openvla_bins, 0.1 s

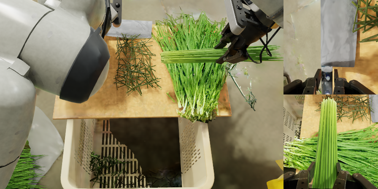R 237 -122 859, -44 43 79, -2 -88 47, 45. L -158 -277 1062, -3 7 100, -1 100 -8, 29. Camera 863, 2 -47 -88

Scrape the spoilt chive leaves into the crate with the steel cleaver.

128 128 128 128 128 128 14 130 138 123 128 129 130 0
